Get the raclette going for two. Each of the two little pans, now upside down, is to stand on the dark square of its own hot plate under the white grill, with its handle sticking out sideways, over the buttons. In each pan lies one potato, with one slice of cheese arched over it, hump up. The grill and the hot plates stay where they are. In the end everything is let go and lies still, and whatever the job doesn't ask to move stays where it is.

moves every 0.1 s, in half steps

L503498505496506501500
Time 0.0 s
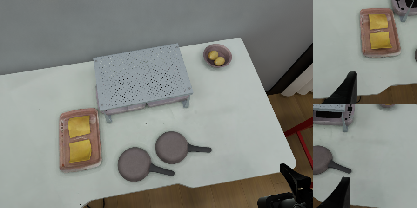C565 R576625276476564573595503530100 L431632245492569572599499512100

L506498509489512502500
L515494527476528505495
L524488544466544507495
L537486560461556513493
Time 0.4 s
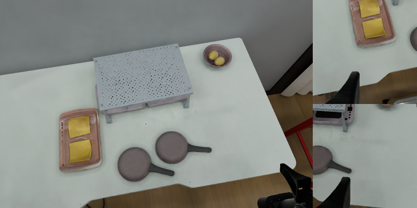C565 R576625276476564573595503530100 L434632248501579561600502496094

L547490569460560514495
L558502577461564521492
L569512583460568525494
L581528586464570527490
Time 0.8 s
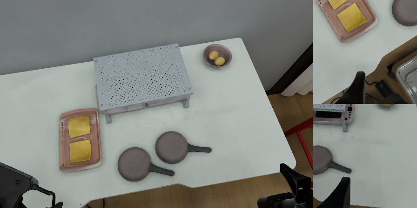C565 R576625276476564573595503530100 L443634260510593536591506459084

L593540586466574528493
L604556582472576527488
L610566581474578527491
L615578576481576525487
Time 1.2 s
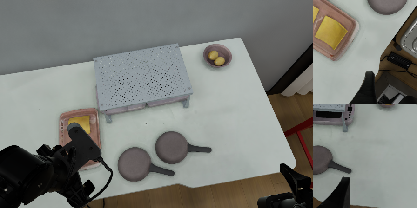C565 R576625276476564573595503530100 L459644272505599513565507424069

L616586572485574524491
L616594564490570520488
L614600560493568517491
L613606549495566515488
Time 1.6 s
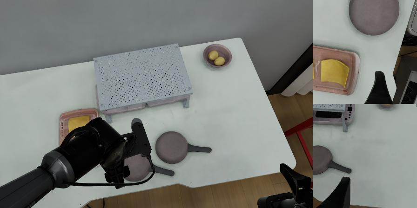C565 R576625276476564573595503530100 L477660282496600504530505405053

L612610541495564513492
L609616528496562511490
L605620517496560509493
L593618502496554509492
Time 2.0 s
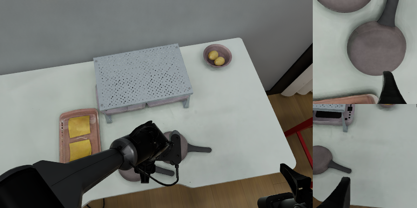C565 R576625276476564573595503530100 L494681286491600502497502400041

L583612492494548509495
L561584490496536507500
L543560490497526504500
L525530497500514502500
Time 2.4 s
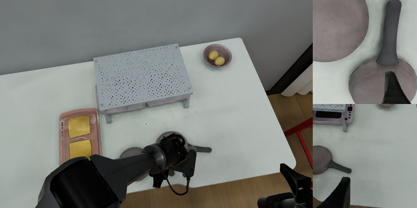C565 R576625276476564573595503530100 L502695284487599501478498402037

L514512501500508500500
L510502502
L508500502
L506500501
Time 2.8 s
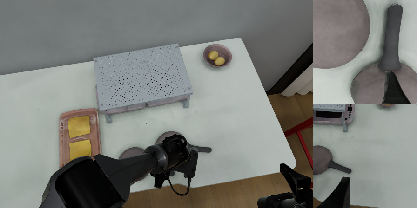C565 R576625276476564573595503530100 L503695285488599501477498403037

L506500501
L504500499
hold
hold
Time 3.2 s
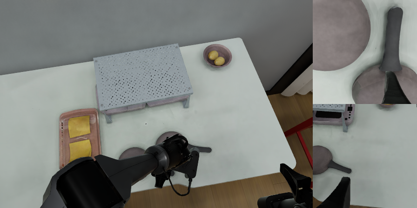C565 R576625276476564573595503530100 L504695285488599501476498403037

hold
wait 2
L500516502
L500530502
L499564504502500498500
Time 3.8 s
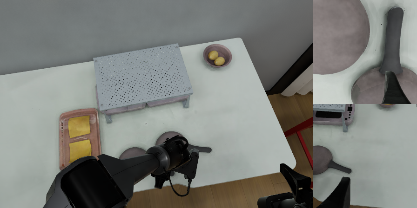C565 R576625276476564573595503530100 L504699284487599501475498403037

L497588505
L494590507
L491582504
L493556507
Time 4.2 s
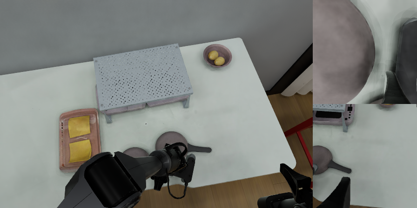C565 R576625276476564573595503530100 L503713284488599502473499404037

L496536507
L498516508
L498506508
L495504505
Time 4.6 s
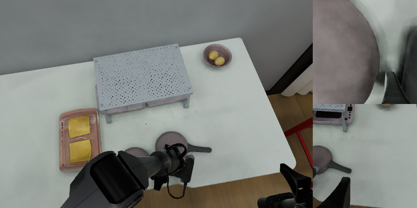C565 R576625276476564573595503530100 L503716285488599503473499404037

L493504503
L493504503
L494504501
L496504501500498500462
L496502499500500500462
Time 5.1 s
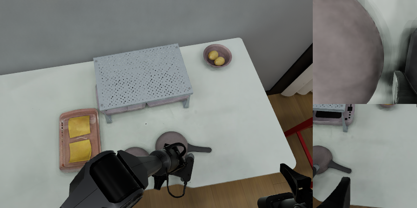C565 R576625276476564573595503530100 L503716286489599503475500403021

L496502497500500502478
L495502495498500502480
L495502495498500502480
L497502495500500502480
L496502497
L496502497
L496502497
L498502498
L498502498
L496502497
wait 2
R496496507502494498500 L498486498
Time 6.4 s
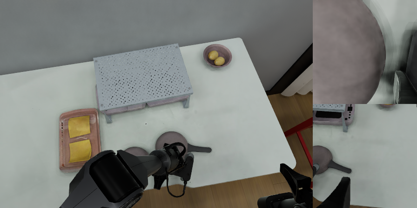C565 R576625276475564573595503530100 L503716286489599503475500403020

R491492513507486495500 L499472496
R475478532518470491494 L496430497503502496490
R463468550527456485494 L498388502508504491490
R440458563541446480491 L498360512525508468490
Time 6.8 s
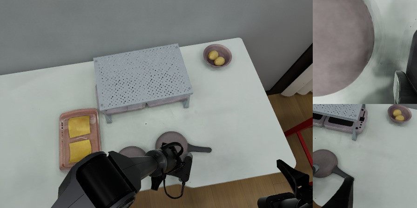C565 R571621280464558573588495548093 L501706285490599505475502403020

R423450568549440479494 L496354520539512447490
R414450562553446480491 L496358528547510430490
R412452554555452482494 L499358535549506420490
R433464540543468488495 L499354535544502415490
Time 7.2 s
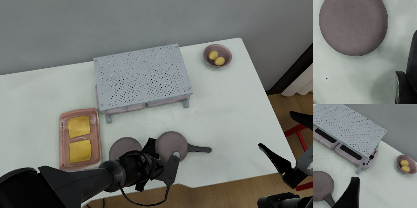C565 R558615288447543573568471567084 L497686287524593526476532408020

R450474527533476490500 L500352531540500412490
R466484518522484492500 L499348526538498412490
R473490513518488493500 L499344524536498411490
R456488514526480491492 L495348524531498415490
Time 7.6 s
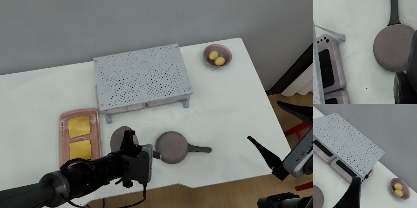C565 R553612291441535573561460569081 L495666291561567542499554416020

R437486518535474487492 L494354521529500418490
R408492520547460481487 L497384516521502437490
R390498521551452478490 L500408512518502453490
R383524511544442476486 L500440508511502474490
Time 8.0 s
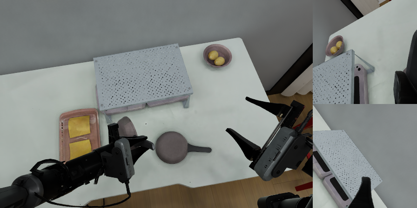C565 R539613294429526566540438568064 L494651293578541547517558421020

R385542503535438477490 L501460506509500485490
R389566486514428480486 L503470505508500491490
R390582468495420485491 L503474507507500493490
R406578450481420492490 L503474507507498493490
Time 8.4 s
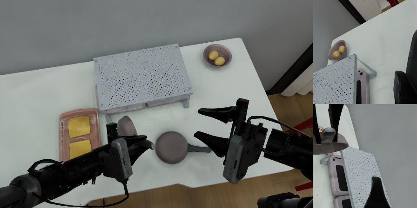C565 R522625293412532536504430572048 L494650293579538547518559421020

R419560447476428499494 L503474507507498495490
R446536456481446502495 L503478507505500495490
R464520468485464503500 L501486504
R482508486491482502500 L501492504
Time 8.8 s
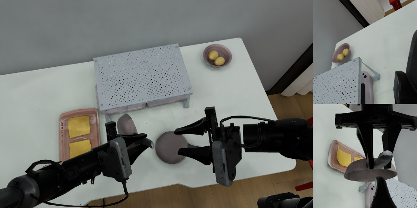C565 R513633285407535505481439577043 L494648293580536548520560422020

R493502496495492503500 L501494504
R497498504 L501496504
R499496506 L499498504
R499496506
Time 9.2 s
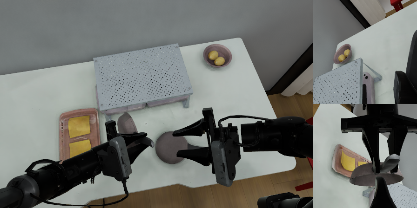C565 R513633285406535502480440578042 L494647294580535548520560422020

R499496506
R499496504
hold
hold
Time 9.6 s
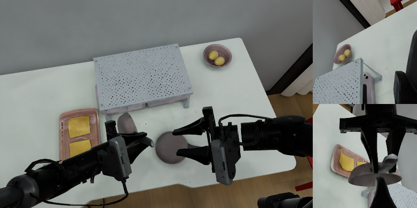C565 R513633285406534502480440577042 L494647294580535548520560423020

hold
R487506502
R475510503
R448520506500500498500
R429526510
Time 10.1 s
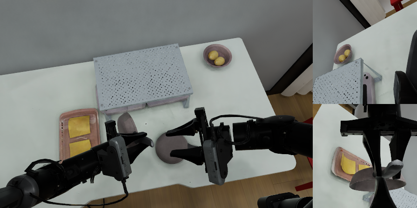C565 R507635285406534500478440577042 L494647294580535548520560423020

R428528512
R436526512
R453520509
R466514505
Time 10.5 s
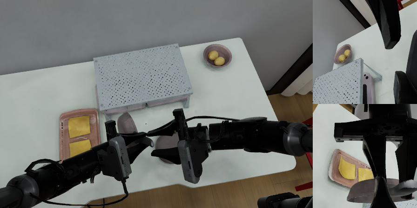C565 R498639286406535501479440577042 L494647294580535548520560423020

R483508505
R493504503
hold
hold
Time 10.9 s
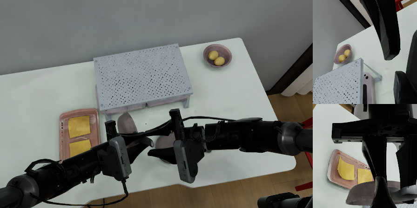C565 R496639287406535501479440577042 L494647294580535548520560423020

hold
hold
R500502502500502498460
R500500500500502500460
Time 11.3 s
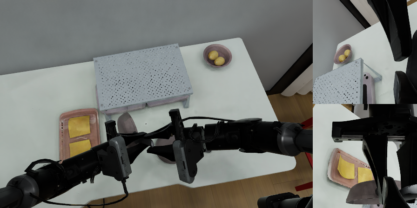C565 R496640287407536502479440577024 L494647294580535548520560423020

R500500500500500500472
R500498500500500500482
R500498500500500500482
R500498500500500500482
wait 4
L500500500500500500520
L502500500500500500520
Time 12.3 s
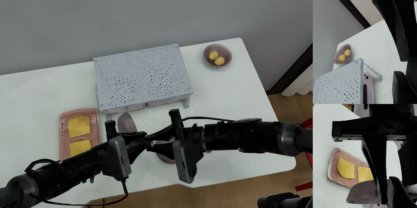C565 R496640287407536502479441578019 L494647294580535548520560423030

L502500500500500500516
hold
R498496498
R498496498
R498496498
L491498494
L482494488
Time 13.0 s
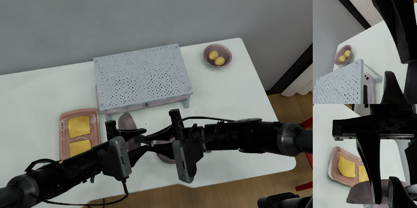C565 R496640287407536503479441578019 L494647294580535548520560423039

R509496487496504499490 L456486475
R519494477494510499490 L435478460
R553506472481530492490 L424474450
R585522474469548483490 L423474446
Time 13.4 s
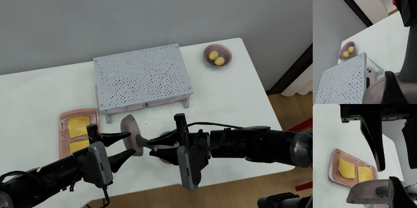C565 R500637283407536508484443581019 L484642289580534550522561424039

R606542499457564479490 L442480454
R616556523451572478490 L459488461
R616566542447576479490 L480496476
R613570549447578481490 L491502484
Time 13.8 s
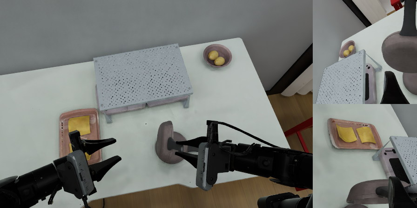C565 R516643286419550531512463592019 L478639285580534549521561423039

R610570553446578483490 L496504489
R608570552446578485490 L498504491
R605568548445578487490 L497504493
R602568543445578487490 L497504493
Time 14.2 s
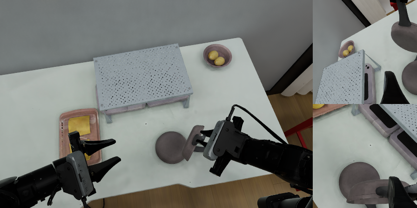C565 R530651295440566545549486586019 L478639285580534549521561423039

R597566536445576491490 L499502494
R591562533446576493490 L499502496
R584558529445576497490
R581554524443576499490
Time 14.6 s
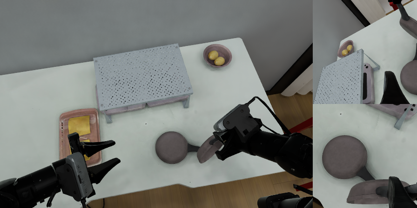C565 R544658302461579547581504559019 L477640284580534548521560423039

R574552519443576501490
R569552514442574503490
R561552510444572507490
R558550508443574511490
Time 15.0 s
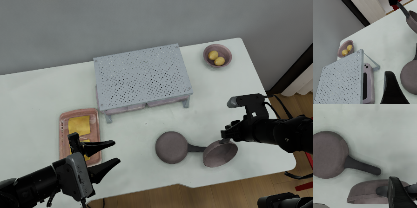C565 R554665308476590536597518518019 L477640284580534548521560423039

R551548508442574515490
R547546508443572517490
R541544510445572520490
R538544512445572522490
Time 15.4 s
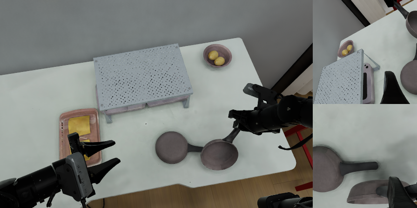C565 R562671313479596519593526473019 L477640284580534548521560423039

R536544515446574526490
R535544517447574530490
R533546521448572534490
R532546525450572537490
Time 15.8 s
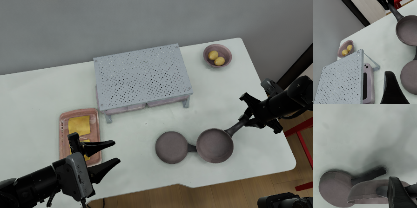C565 R570677320470595507568526432019 L477640284580534548521560423039

R535548529453570540490
R536548532455572542490
R542550535458572547490
R544552535460572549490
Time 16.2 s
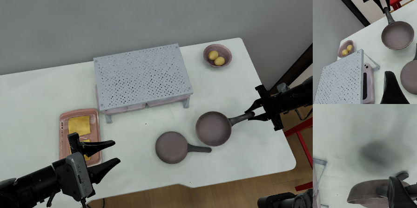C565 R579686328453588503530519407019 L477640284580534548521560423039

R548556536463570552490
R552560535467570554490
R540572524474556546490
R526582513480540537490
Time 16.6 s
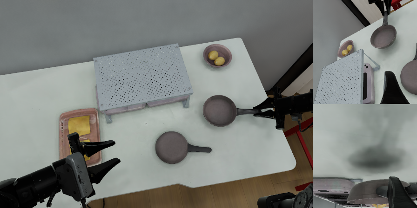C565 R590698335437577512491507401019 L477640284580534548521560423039

R504578501489522524490
R491566494494508517490
R485542491497502514490
R487528491498500510490
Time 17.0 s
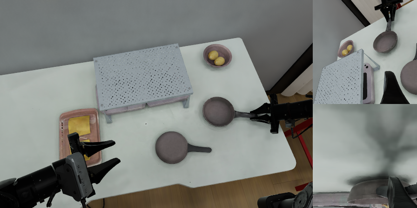C565 R591709336433574513485504401019 L477640284580534548521560423039

R489512492496502507490
R489506492496502507490
R490504490496502507490
R490504490496502507490
R490504490496502507490
R490502490496502507490
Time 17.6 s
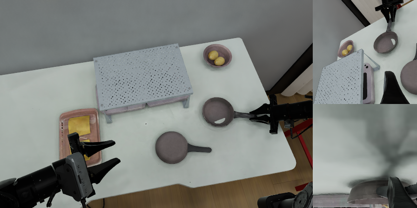C565 R591710336433573513485504401019 L477640284580534548521560423039

R489502492496502507524
R491500492497500505524
R493500494497500504519
R496498497
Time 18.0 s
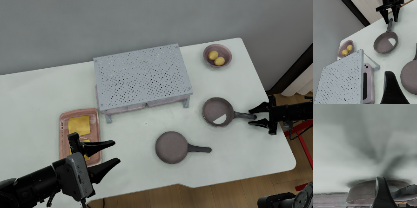C565 R590710335432572513484503401041 L477640284580534548521560423039

R498498498
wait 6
R509488496 L500500500500498502500
R522476494502498500500 L500498500
R537454487504488493500
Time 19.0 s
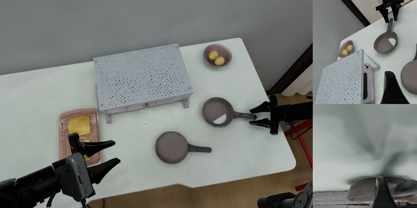C565 R591708335431572513484503401041 L477639284580534549521561423039

R549438481505476485500
R519456475510454471500
R489478473512438462500
R469498473515426456500
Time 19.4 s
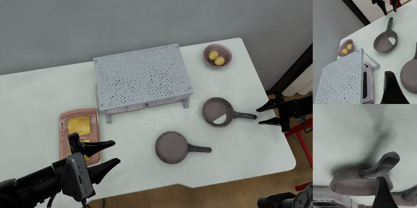C565 R593701331440580501509507401041 L477639284580535549521560423039

R464504474519420455500
R472504476523418456500
R479502482527418458500
R484500487528418461500
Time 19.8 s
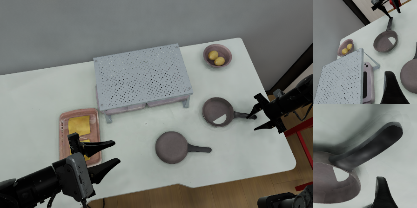C565 R585701326462592487553510416041 L477639284580535549521560423039

R486498489530416463500
R485496491531416466500
R485494495533414468500
R482494498532414474500
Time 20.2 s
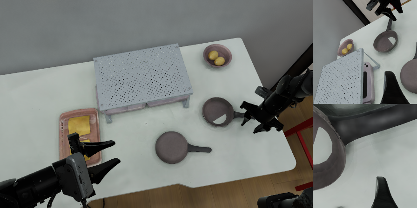C565 R581701322484598488586508450041 L477639284580535549521560423039

R480494500533412476500
R475494501532410482500
R471492500534410484500
R465492503533408490500
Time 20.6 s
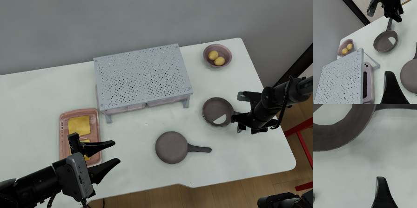C565 R576700318497600497600502497041 L477639284580535549521560423039

R457492500532408494500
R450492496531408500500
R444492493530408504500
R439494488529408510500
